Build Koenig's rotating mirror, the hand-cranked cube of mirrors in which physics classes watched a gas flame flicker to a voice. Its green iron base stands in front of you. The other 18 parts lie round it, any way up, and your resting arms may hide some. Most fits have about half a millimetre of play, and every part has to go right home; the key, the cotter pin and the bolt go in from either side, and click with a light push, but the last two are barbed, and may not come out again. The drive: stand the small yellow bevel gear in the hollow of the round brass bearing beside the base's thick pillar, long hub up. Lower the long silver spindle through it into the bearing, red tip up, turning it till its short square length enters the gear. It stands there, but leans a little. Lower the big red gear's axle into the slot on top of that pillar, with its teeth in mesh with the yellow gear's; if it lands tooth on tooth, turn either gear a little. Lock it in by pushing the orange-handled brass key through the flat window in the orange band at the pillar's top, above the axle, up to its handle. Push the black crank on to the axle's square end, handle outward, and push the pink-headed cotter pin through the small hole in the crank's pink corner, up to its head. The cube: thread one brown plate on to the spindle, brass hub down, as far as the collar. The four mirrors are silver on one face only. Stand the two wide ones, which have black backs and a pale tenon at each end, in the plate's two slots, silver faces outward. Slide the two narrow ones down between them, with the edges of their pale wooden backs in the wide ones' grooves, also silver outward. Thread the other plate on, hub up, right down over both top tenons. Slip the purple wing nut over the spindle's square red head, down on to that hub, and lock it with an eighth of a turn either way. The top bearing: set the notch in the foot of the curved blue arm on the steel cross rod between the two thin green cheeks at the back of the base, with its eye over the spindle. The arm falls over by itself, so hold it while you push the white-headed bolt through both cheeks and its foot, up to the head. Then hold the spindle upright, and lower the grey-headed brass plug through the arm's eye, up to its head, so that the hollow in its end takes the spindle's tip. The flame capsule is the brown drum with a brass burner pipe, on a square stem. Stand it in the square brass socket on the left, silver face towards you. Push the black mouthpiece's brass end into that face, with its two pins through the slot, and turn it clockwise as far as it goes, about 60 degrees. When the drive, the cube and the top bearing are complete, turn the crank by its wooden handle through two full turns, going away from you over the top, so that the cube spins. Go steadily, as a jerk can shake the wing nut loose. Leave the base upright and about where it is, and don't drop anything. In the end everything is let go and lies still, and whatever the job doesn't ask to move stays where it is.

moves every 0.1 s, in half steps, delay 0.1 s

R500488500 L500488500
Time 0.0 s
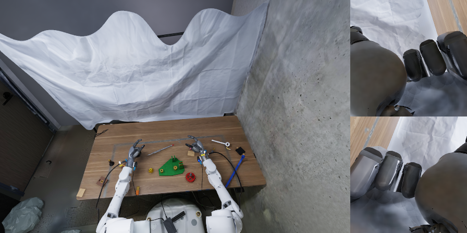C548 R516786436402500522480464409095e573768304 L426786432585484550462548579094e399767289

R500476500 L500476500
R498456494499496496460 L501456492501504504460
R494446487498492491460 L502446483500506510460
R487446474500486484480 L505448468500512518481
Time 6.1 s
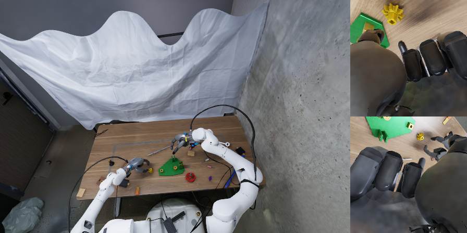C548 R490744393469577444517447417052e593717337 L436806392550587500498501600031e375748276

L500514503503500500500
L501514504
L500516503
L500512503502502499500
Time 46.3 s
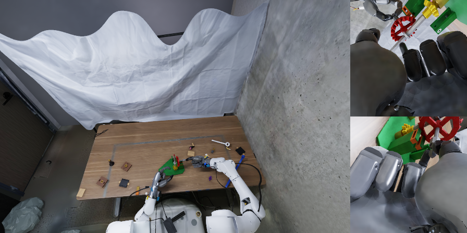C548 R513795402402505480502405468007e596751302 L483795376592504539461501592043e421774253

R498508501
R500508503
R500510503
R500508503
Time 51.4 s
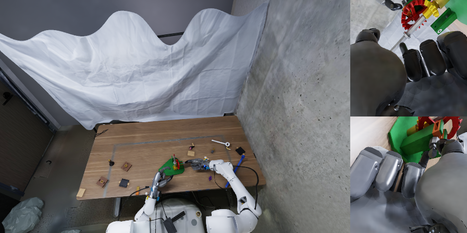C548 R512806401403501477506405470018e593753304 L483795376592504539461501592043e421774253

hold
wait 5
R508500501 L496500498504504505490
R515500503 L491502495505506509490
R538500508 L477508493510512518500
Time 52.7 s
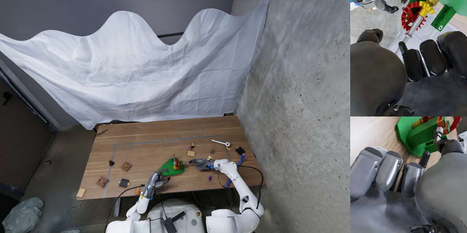C548 R521806402403501477506405471018e595751305 L478796372595517528475484596035e410772258

R513498507 L456510490521518529500
R503496503 L456510490521518529500
R503498503 L456510490518518529500
R503498503 L454508491518518529500
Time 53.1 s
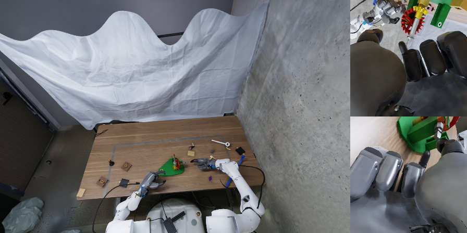C548 R523806403403501477506405471018e596750305 L470799368593533518493468594035e400769265

R503498503 L456508490520520530500
R503496503 L456506490520520530500
R503496503 L455504493521518529500
R503498503 L457506491521518529500
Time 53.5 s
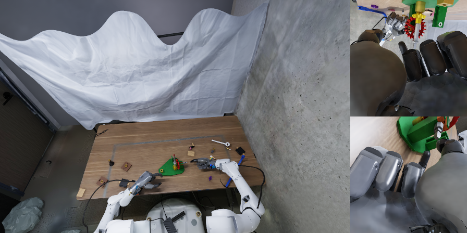C548 R523806403403501477506405470018e596750305 L463801365586550511515456589035e392764271

L457506491520518528500e451460529
L458502490520518528500e449456526
L462508485520520530500
L466508484520520530500
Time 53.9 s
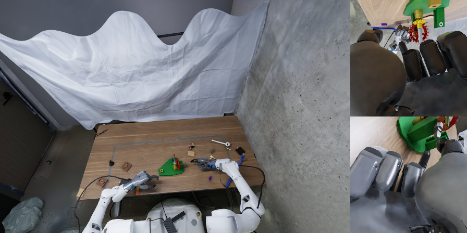C548 R524806403403501477506405470018e596750305 L454803362575566508535450579035e383757276

L463504486518520529500
L461500487520520528500e461452516
L461502487521520529500e462450513
L463508483520522530500
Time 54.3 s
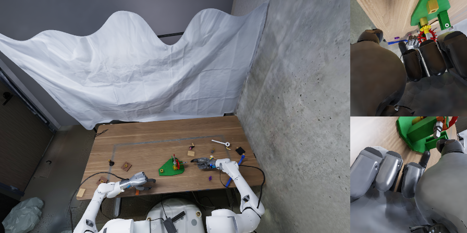C548 R524806403403501477506405470018e596750305 L447805359561579508556450566035e377750278

L468508482518522529500
L466506487520520528500
L465506485521520529500
L465504485521520529500
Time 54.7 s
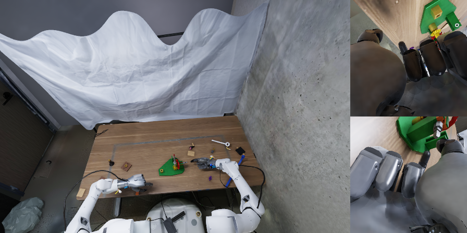C548 R524806403403501477506405470018e596750305 L440808355545589511575456550035e372742279

L466506481518520529500
L466508481518520529500
L464508481518520529500
L465508479520520528500
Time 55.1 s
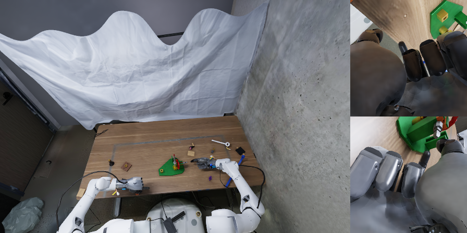C548 R524806404403501477506405470018e596750305 L432810352527594519589468533035e367733277

L465508479520520528500
L470510478517520527500
L474508480515518524500e495480481
L480506485511514517500e501500479
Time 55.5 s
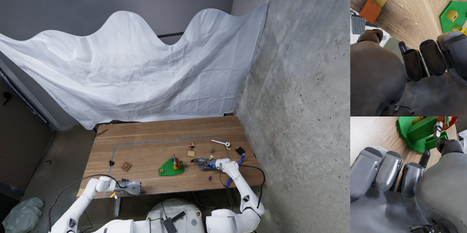C548 R524806404403501477506405470018e596750305 L425812348512595529597483517035e365725274

L487502487507510512500
L488502489507508512500
L488504492507508512500
L488504492508508509500e504512479
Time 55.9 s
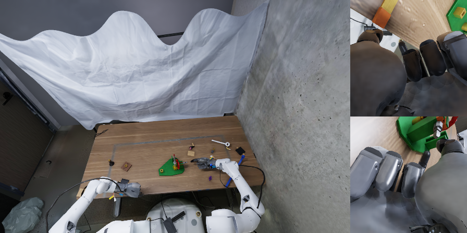C548 R524806404403501477506405470018e596750305 L421813346504594534599492509035e364724271

L491502492506506508500e505522478
L497500493505504506500
L492502494506506508500
L493502495505504506500
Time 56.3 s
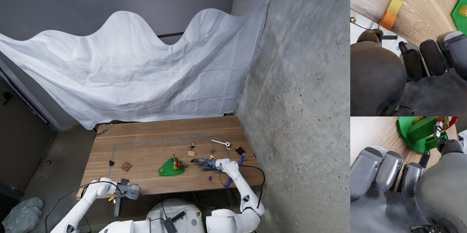C548 R524806404403501477506405470018e596750305 L419813345500592538600498505035e365725268

hold
Le503512497
Le503512497
L504498502
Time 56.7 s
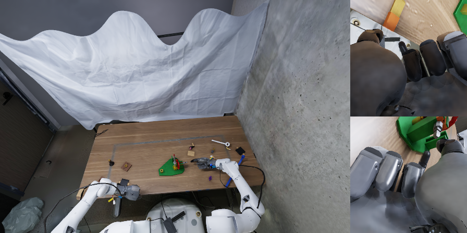C548 R524806404403501477506405470018e596750305 L418814344498592539600500503035e365725267

L503496503
hold
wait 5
L501508502
L501516504
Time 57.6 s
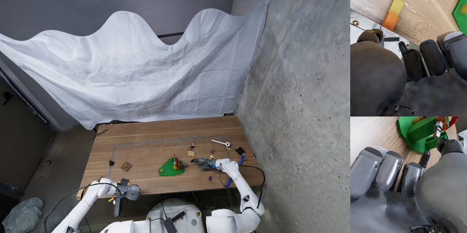C548 R524806404403501477506405470018e596750305 L419814345499592540600500503035e365726267

L499528511
L499532514502500499500
L502526512
L502520509
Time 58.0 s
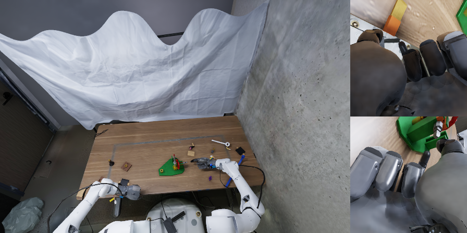C548 R524806404403501477506405470018e596750305 L419819346499592540600500503035e366728268

L500518510
L499516508
L501512507
L501512507502500499494
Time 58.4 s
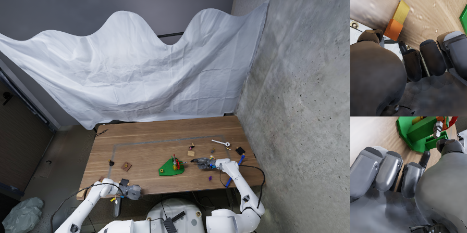C548 R524806404403501477506405470018e596750305 L419822347499592540600499503035e366730270

L499514508502500499494
L499512506
L499508506
L499506506
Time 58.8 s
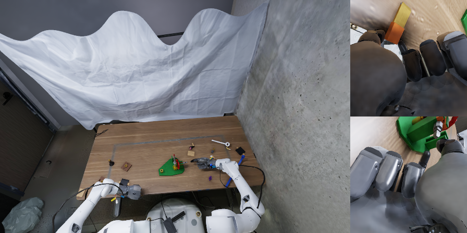C548 R524806404403501477506405470018e596750305 L419824348500592540600499503029e367732270

L498506504500500500472
L498506501501500502472
L498502501500500500485
L497502500500500500485
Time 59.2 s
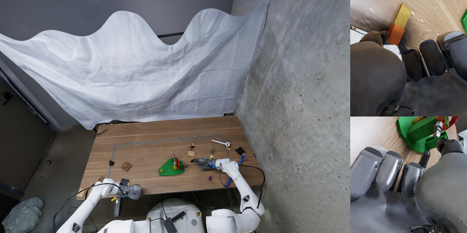C548 R524806404403501477506405470018e596750305 L419824349500592540600499503018e367732271

L497502500500500500485
hold
hold
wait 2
R500494497503498497526 L499494498
